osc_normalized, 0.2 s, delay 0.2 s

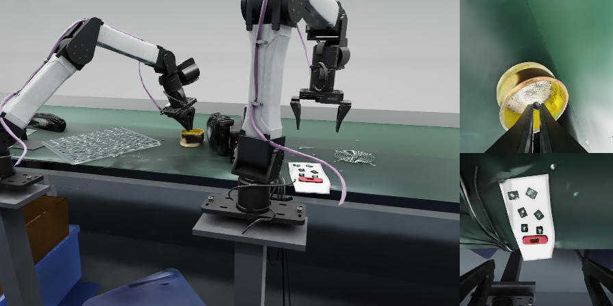R 269 -422 136, -1 1 -100, 1 -100 -1, 89. L 459 2 60, 30 -20 -93, 83 -42 36, 6. Camera -577 -409 337, 92 23 -32, 25 -97 0

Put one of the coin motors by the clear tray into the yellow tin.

[0.000, 0.000, 0.000, 0.000, 0.000, 0.000, -1.00, 0.006, -0.003, -0.036, 0.000, 0.000, 0.000, 1.00]
